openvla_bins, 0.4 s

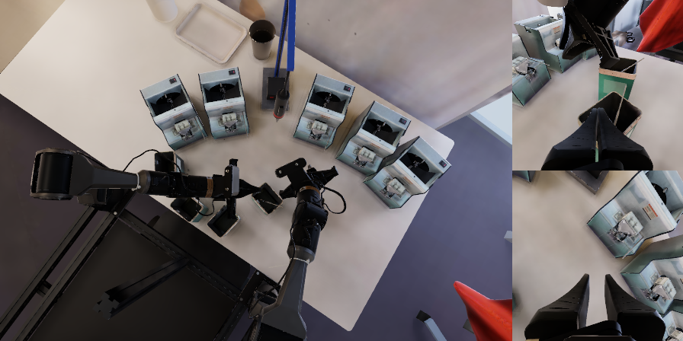R 146 0 834, 13 -45 88, 84 -42 -34, 15. L -1 56 825, 90 8 43, -2 99 -16, 0. Camera 989, 1 -17 -98

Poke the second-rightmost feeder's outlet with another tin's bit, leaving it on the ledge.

110 150 120 102 128 77 38 128 128 128 128 128 128 0
